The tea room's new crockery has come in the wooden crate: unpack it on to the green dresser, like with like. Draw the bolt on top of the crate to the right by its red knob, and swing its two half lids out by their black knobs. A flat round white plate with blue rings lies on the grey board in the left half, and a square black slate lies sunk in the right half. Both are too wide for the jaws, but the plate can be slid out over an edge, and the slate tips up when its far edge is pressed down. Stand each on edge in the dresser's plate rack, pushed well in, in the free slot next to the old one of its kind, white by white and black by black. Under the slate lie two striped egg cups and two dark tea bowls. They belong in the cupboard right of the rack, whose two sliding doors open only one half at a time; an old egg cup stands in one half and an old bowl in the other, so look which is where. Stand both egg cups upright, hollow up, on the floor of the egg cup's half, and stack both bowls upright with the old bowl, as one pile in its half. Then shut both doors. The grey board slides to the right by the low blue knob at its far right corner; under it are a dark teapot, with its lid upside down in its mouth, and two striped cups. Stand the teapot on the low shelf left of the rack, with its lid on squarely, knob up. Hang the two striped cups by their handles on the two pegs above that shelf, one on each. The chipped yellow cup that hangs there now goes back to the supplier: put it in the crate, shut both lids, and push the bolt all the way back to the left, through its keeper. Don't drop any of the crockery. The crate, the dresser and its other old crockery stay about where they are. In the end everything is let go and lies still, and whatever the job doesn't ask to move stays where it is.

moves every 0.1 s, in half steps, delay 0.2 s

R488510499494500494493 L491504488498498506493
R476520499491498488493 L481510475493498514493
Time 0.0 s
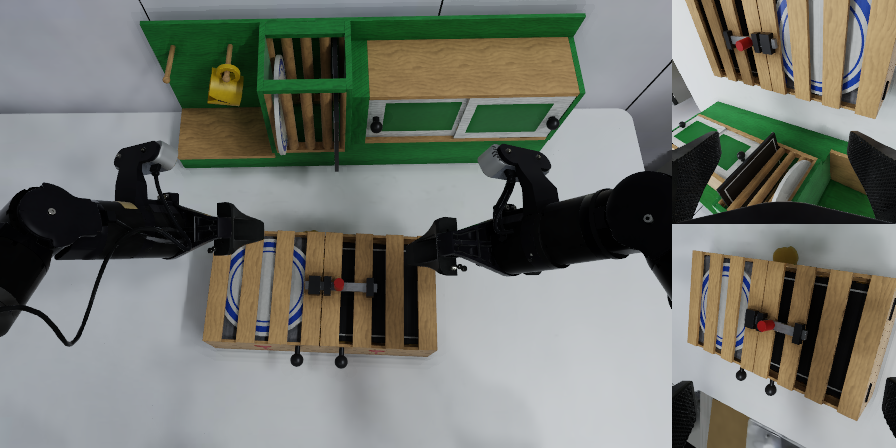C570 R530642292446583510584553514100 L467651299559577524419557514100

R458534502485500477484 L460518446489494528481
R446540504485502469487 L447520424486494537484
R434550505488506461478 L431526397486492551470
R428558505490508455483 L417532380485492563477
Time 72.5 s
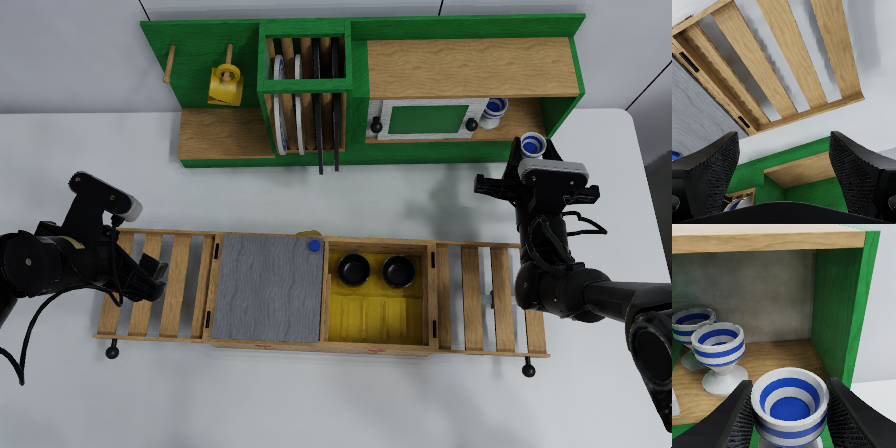C570 R570666341511518598599501489038 L435663295517593532411501546070

R500496502
hold
hold
hold
hold
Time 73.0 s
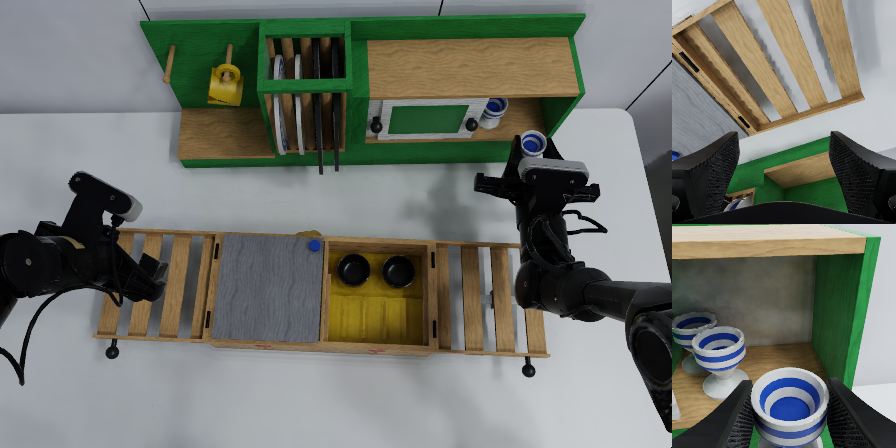C570 R570666342511517598599500489038 L435663295517593532411501546070

R502500510
R503500522498500500490
R504502538496500502490
R506506548492500502490
R506510554490498502490
R504510554490498502490
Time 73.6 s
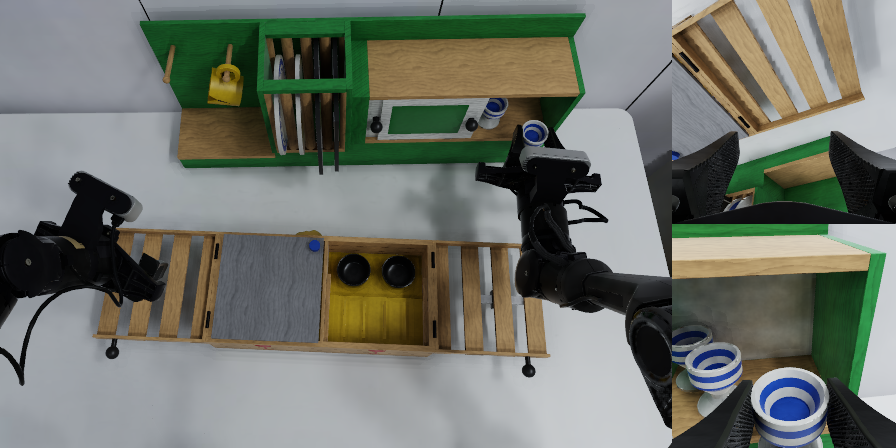C570 R571664347511517598599501488038 L435663295517593532411501546070

R504512552492498502490
R504514550492498502490
R502518534492498502490
R501522520494500502490
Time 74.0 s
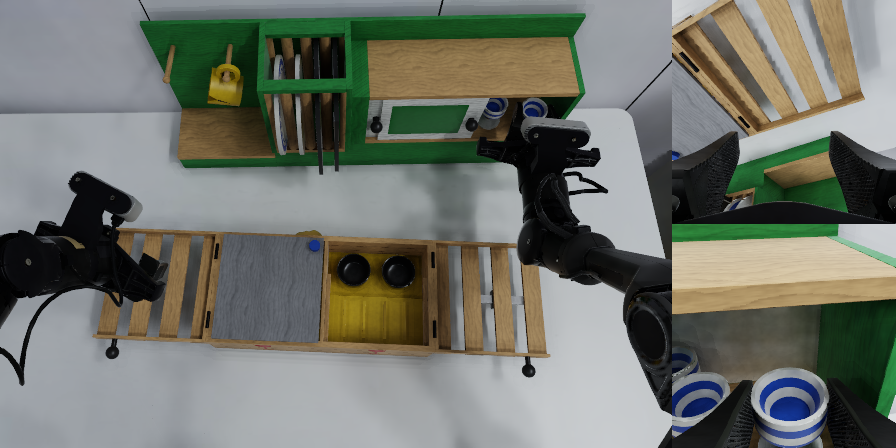C570 R572665357511519598599502489038 L435663295517593532411501546070

R498520506
R498514502
R498508500496500500514
R498504500498500500510
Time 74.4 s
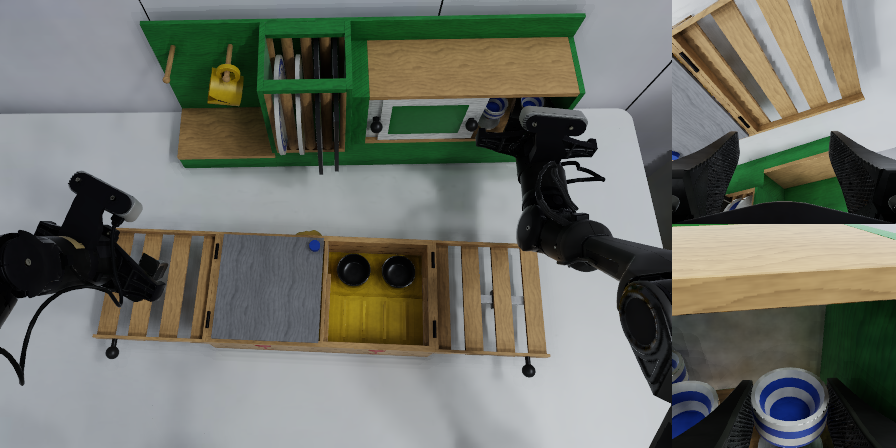C570 R572667359511521597599502489038 L435663295517593532411501546070

R498504500498500502505
R502504500
R502504498
R502504498
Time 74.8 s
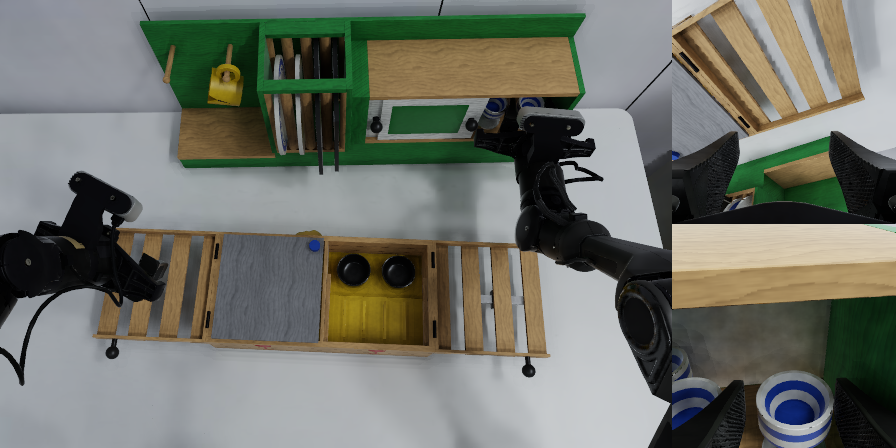C570 R571667359510521597599501489047 L435663295517593532411501546070

R502504498
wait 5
R499500488
R497500476
R496500456
R493492442
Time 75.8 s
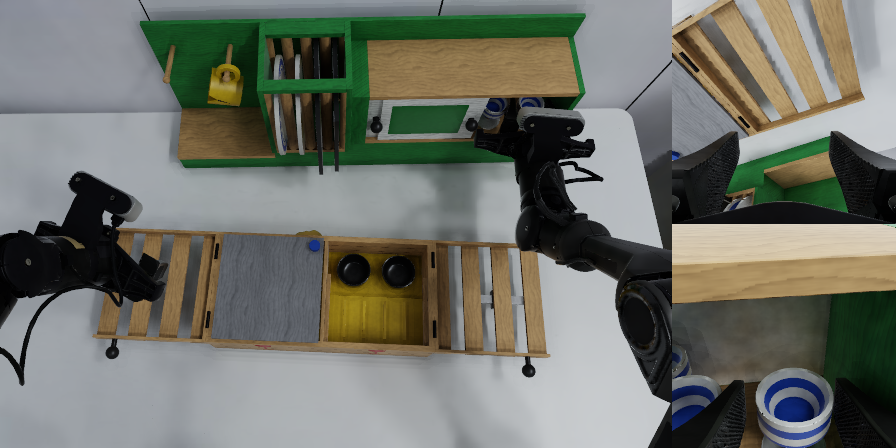C570 R572668358510523597599502489047 L435663295517593532411501546070

R484484421504498498500
R478478407
R446474419502492498493
R417472438500490498493
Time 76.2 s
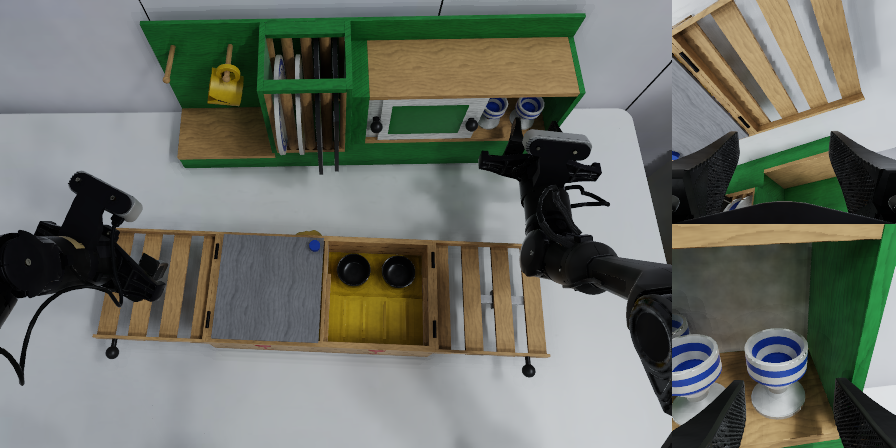C570 R572668347512524596599501488047 L435663295517593532411501546070

R392472463498488498490
R385476477496488496493
R409486486496490496494
R432486493498494496500
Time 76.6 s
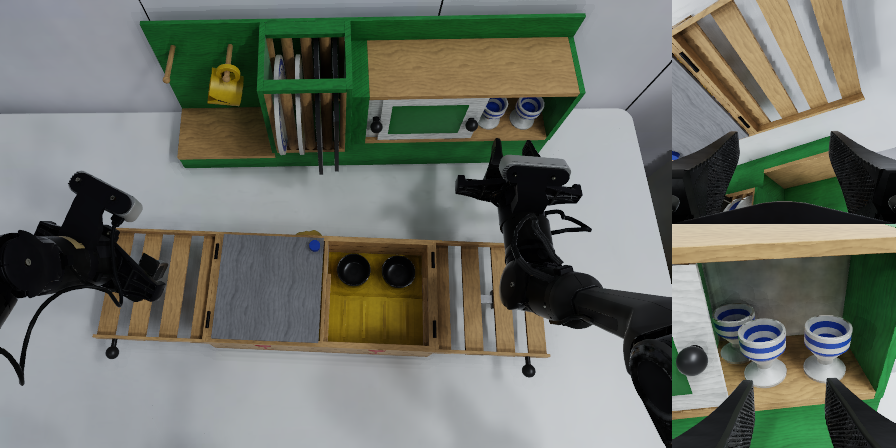C570 R557665339507525597600502493034 L435663295517593532411501546070

R460486498
R478486499
R486488501
R488488501
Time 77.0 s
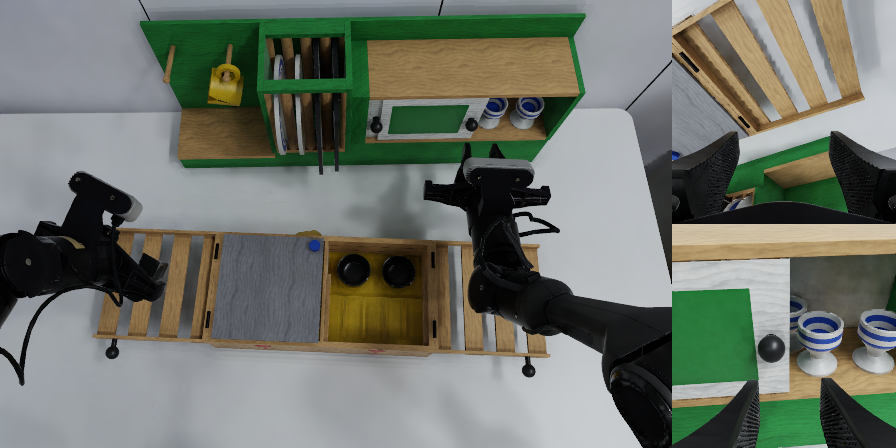C570 R550664338506527596600501494031 L435663295517593532411501546070

R488488501
R488490499
R490490500
R492492500
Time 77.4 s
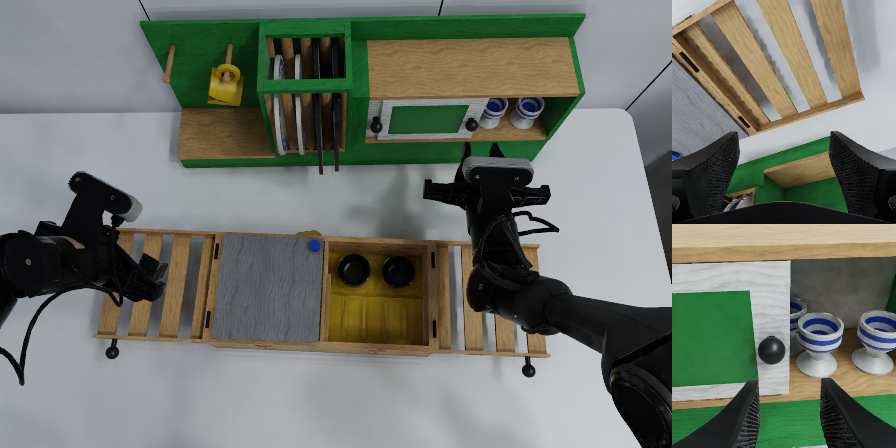C570 R550664338506527596600500494031 L435663295517593532411501546070

R496494500
hold
hold
hold
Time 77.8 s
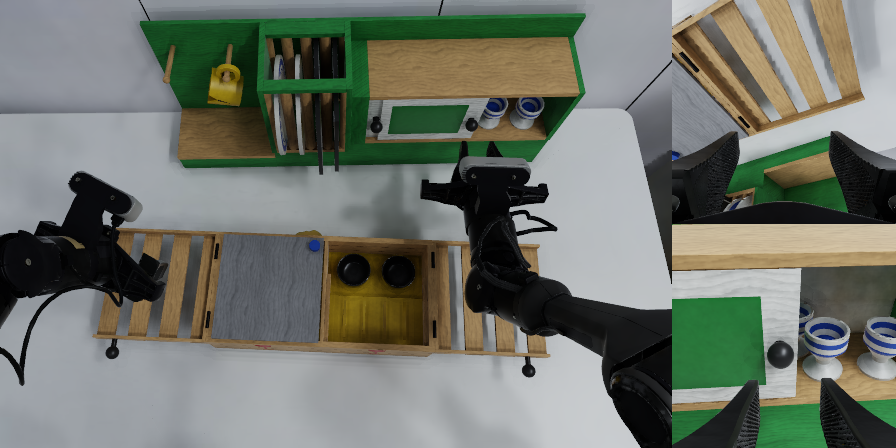C570 R549663338505526596600500495031 L435663295517593532411501546070

R500500510
R499500520
R498502536
R496512544
R500518542
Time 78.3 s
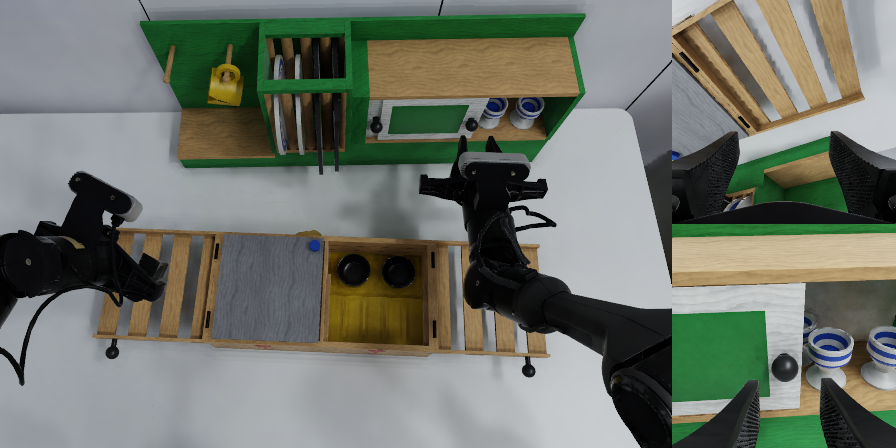C570 R548661341504524597600501495031 L435663295517593532411501546070

R502520534494500498500
R503520520494500498500
R506518510
R518518503
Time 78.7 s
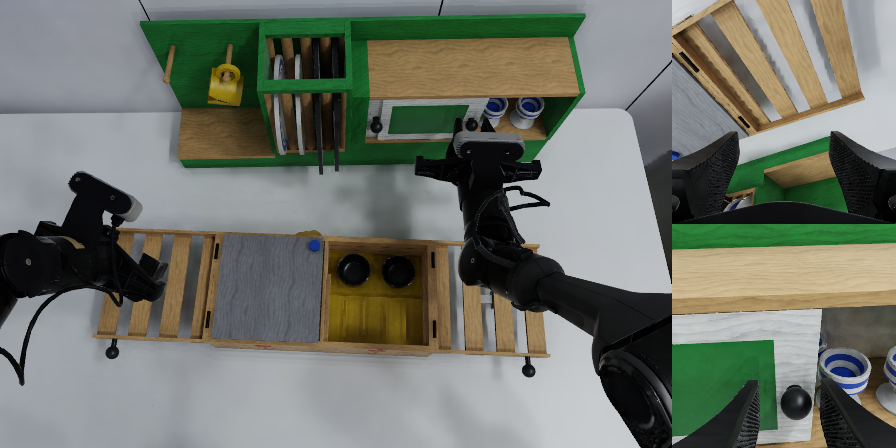C570 R547661347504524597600501495031 L435663295517593532411501546070

R532518501
R558518503
R582520500
R606520501
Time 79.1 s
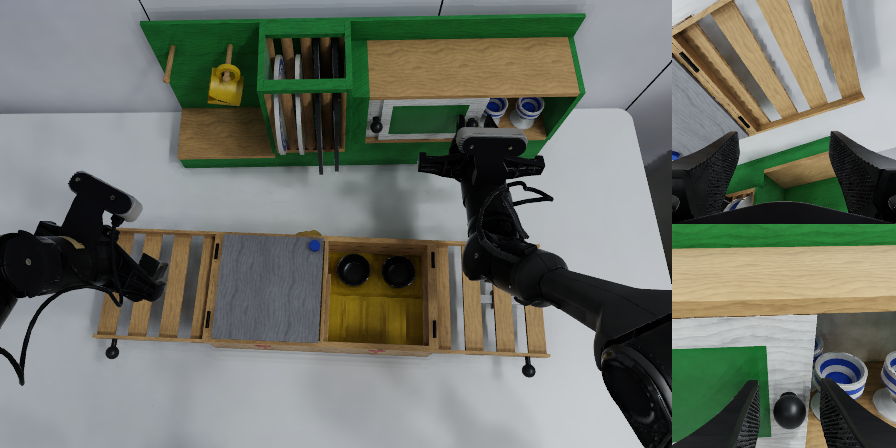C570 R549661347503524597600499497031 L435663295517593532411501546070

R616520501
R614518501494502500500
R610518501494502500500
R590520500494502500500
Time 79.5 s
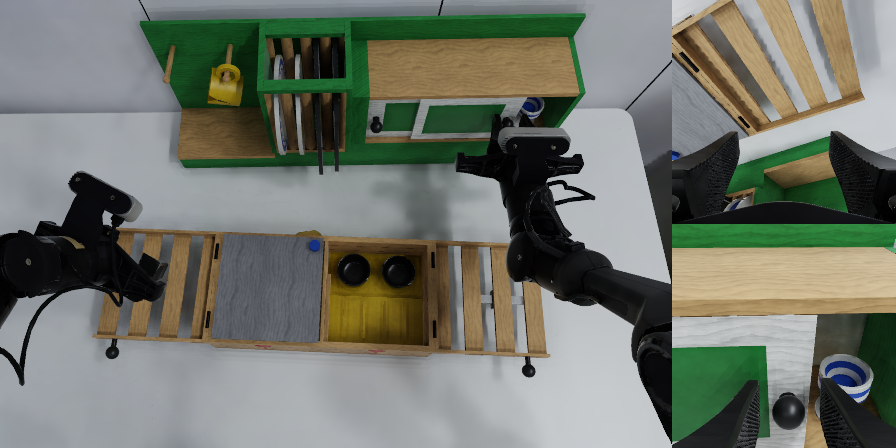C570 R565661348503524597600499497031 L435663295517593532411501546070

R572520499494502502500
R554518498494502502500
R544520498494502502500
R530520499494502502500
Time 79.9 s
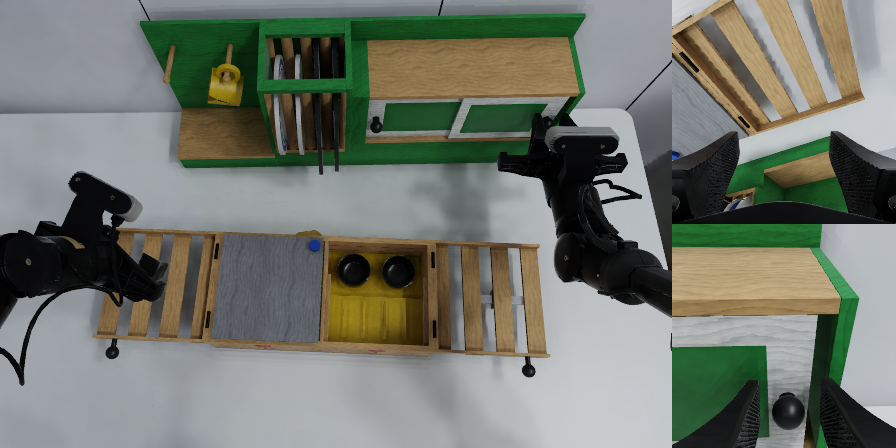C570 R577661348503524597600498497031 L435663295517593532411501546070

R520518499496502502500
R509516486
R505516474496504504500
R488516451496502504500
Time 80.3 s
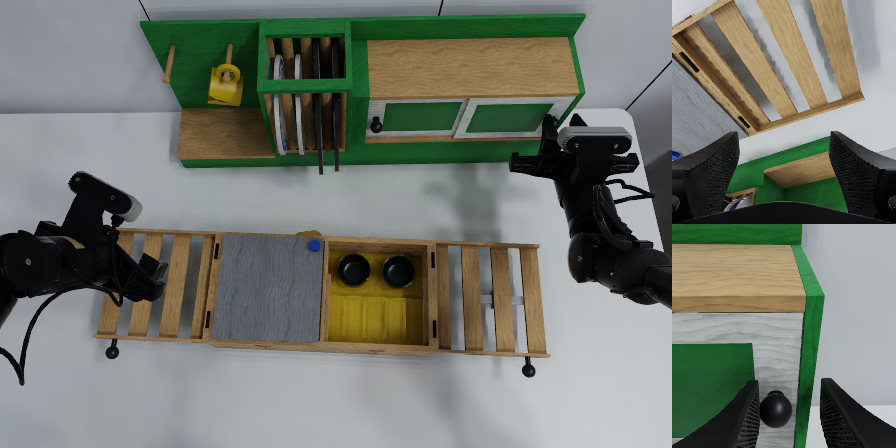C570 R579661348503524597600498497031 L435663295517593532411501546070

R471514433
R436508447498498502500
R403504468500494500500
R385502483500492498500
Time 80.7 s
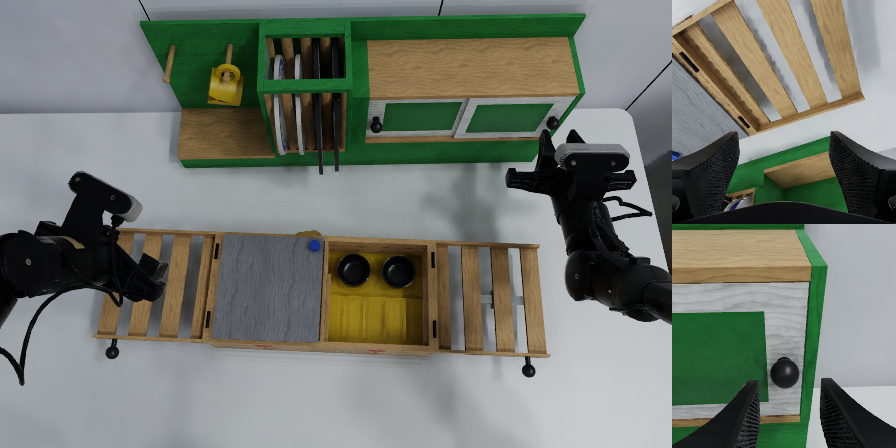C570 R575663340503526596600500497031 L435663295517593532411501546070

R380504487500492496500
R380504491500494496505
R380504497500496498505
R382508497498498498505
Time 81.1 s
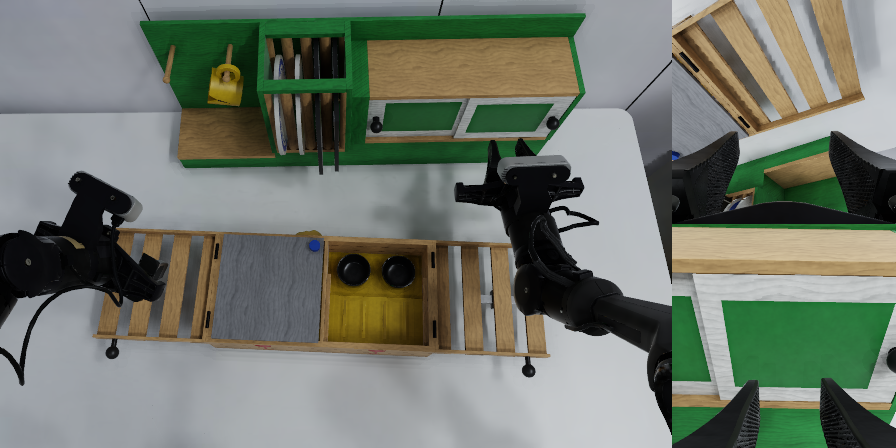C570 R553661338496525597600498504033 L435663295517593532411501546070

R384512497498498500500
R388514495
R388514495496500502500
R394514501496502502500
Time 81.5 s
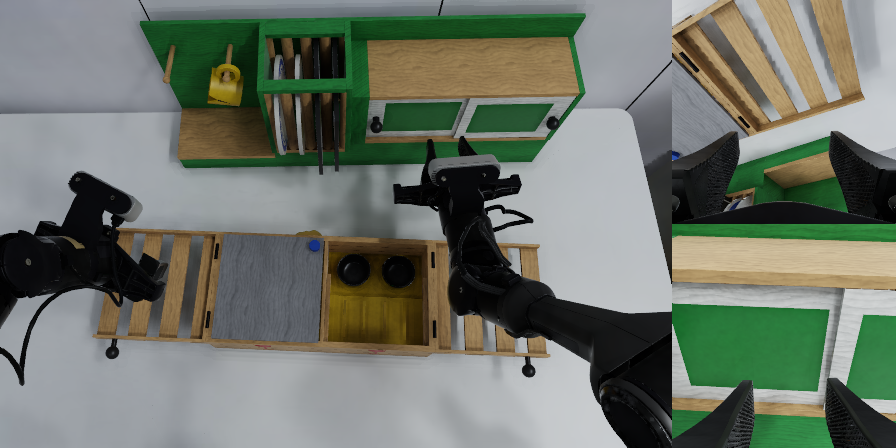C570 R532661338493524597600498507037 L435663295517593532411501546070

R402514508496504504500
R437518527494504502500
R468522543494502500500
R492524546494502500493
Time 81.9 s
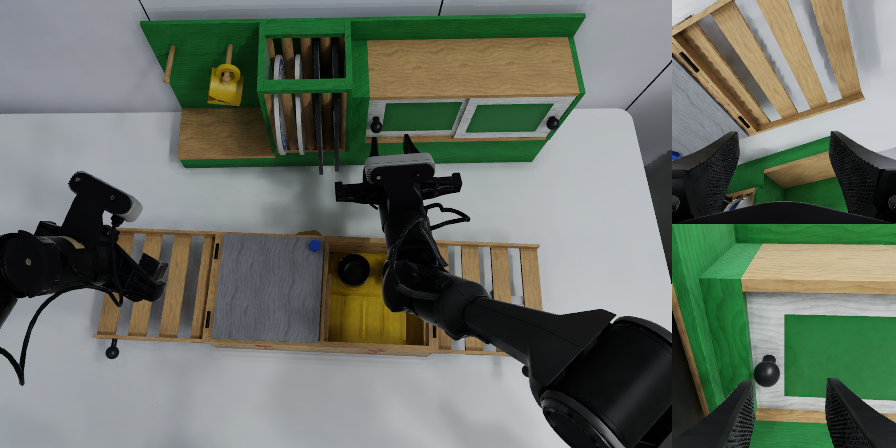C570 R514660339493523597600501507037 L435663295517593532411501546070

R504522542496502498493
R509522526496502498495
R507520514
R506520506
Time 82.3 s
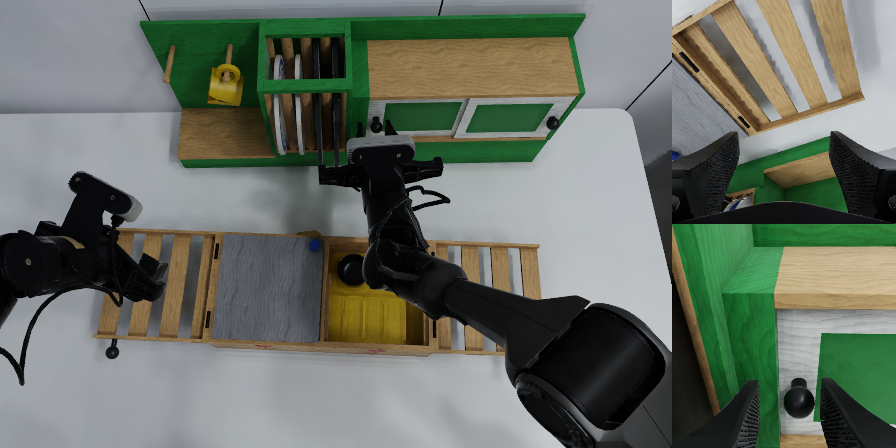C570 R513661346493524597600501507031 L435663295517593532411501546070

R504518504
R518518503
R530518503
R558518503
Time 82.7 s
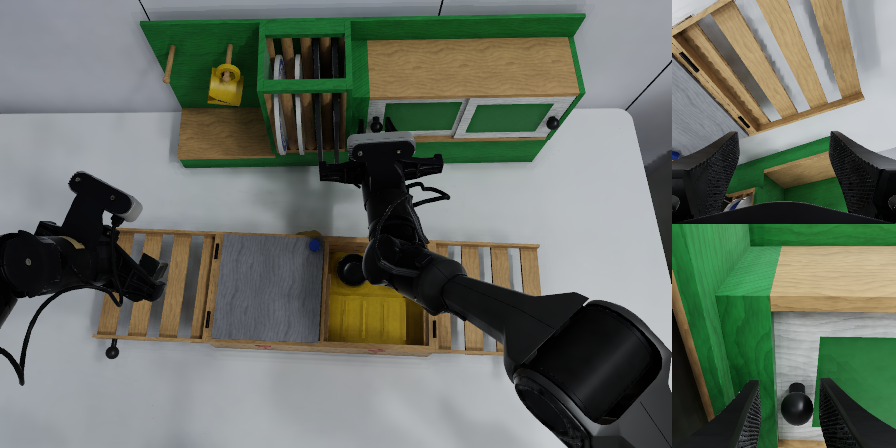C570 R513661346493524597600501506031 L435663295517593532411501546070

R578516500
R594508500
R604506501
R604506501
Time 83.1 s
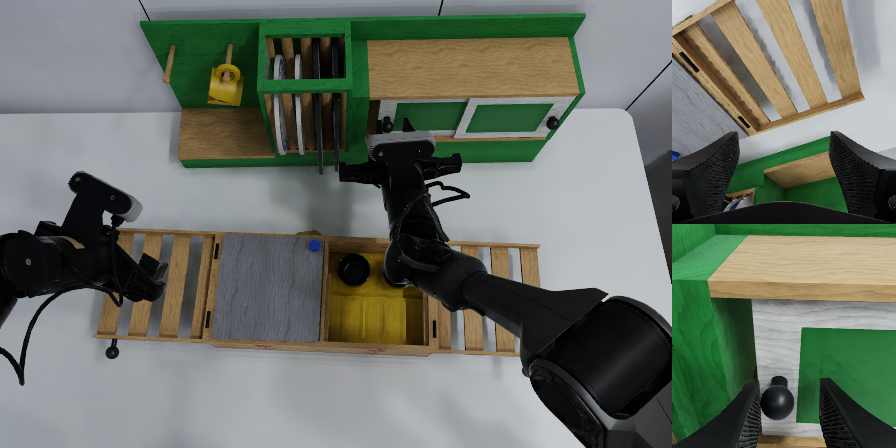C570 R523663347493525597600499507031 L435663295517593532411501546070

R602506499
R582504498
R566504497
R548504496
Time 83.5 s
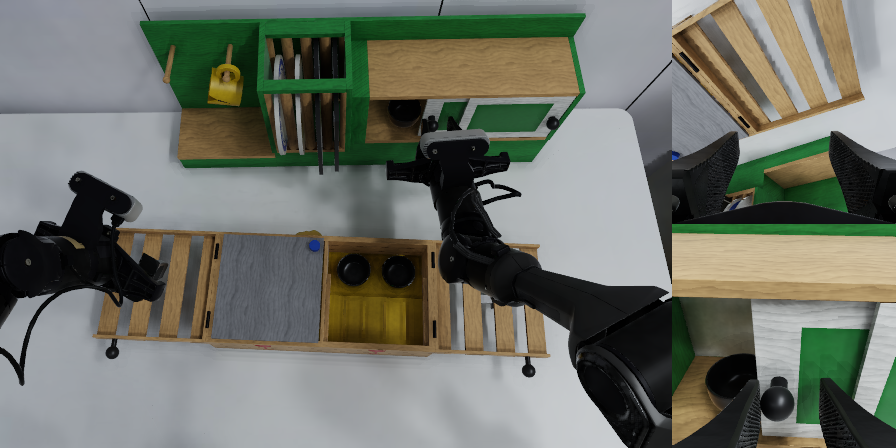C570 R539663347494525597600499507031 L435663295517593532411501546070

R548504498
R546504498
R538504500
R519502489
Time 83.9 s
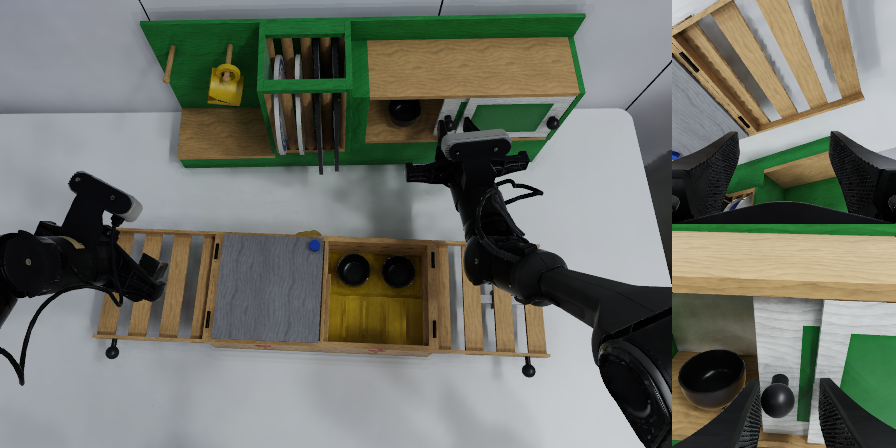C570 R543663347492526596600499509030 L435663295517593532411501546070

R511502480
R502502462
R492500448
R490500450
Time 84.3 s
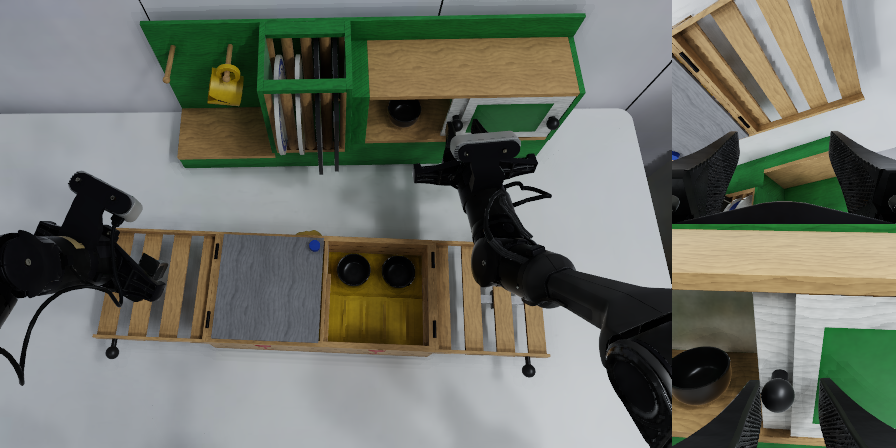C570 R544663345493526596600499508030 L435663295517593532411501546070

R490498457
R497498476
R503498486
R504500492
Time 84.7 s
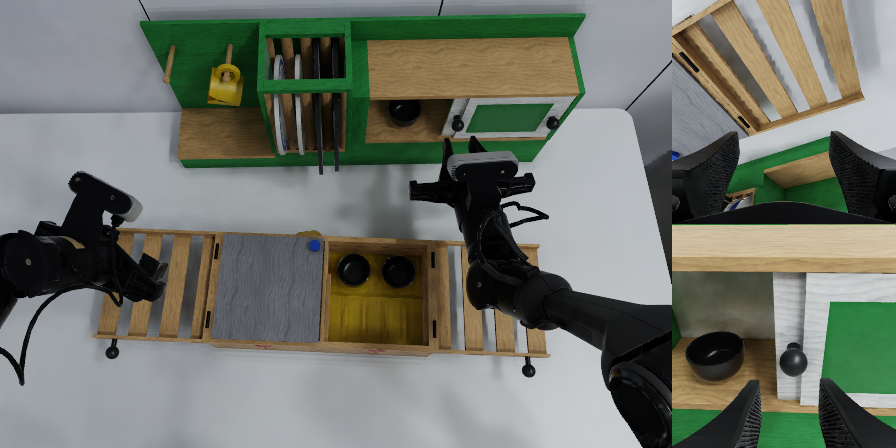C570 R542663339493526596600501507030 L435663295517593532411501546070

R504500492
R504500492
R504502492
R504500494
hold
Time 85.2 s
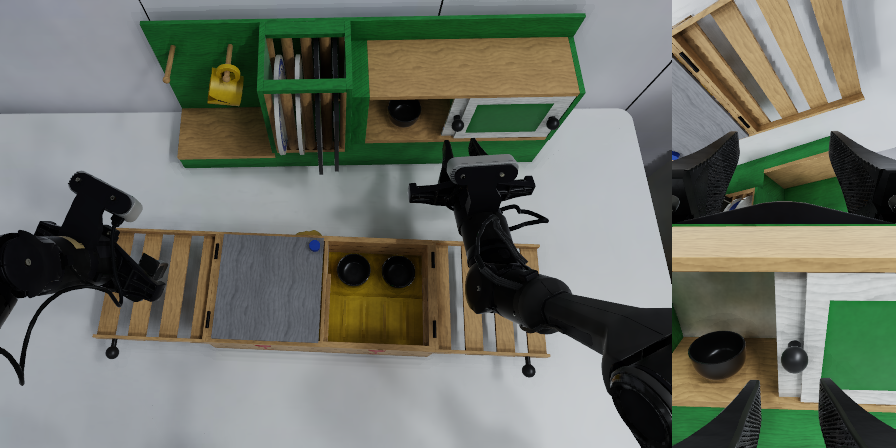C570 R543663338494526596600501506030 L435663295517593532411501546070

hold
hold
hold
hold
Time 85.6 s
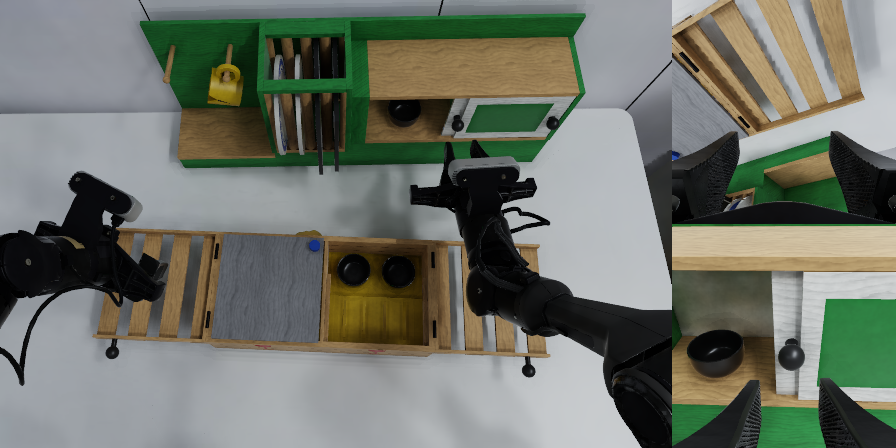C570 R543663338494526596600501506030 L435663295517593532411501546070

R494504492490494504500
R487506481480488509500
R478512465463482514500
R472520453451478518500
R465526436435476515492
R460530422421472512492
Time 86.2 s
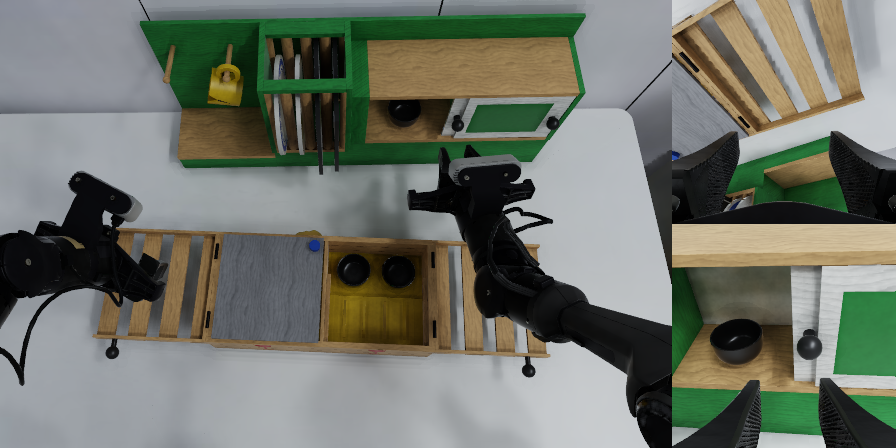C570 R539662334484538591599508513030 L435663295517593532411501546070

R454528414416472502492
R454522412414474494495
R458520410415476478493
R462520406415478466495
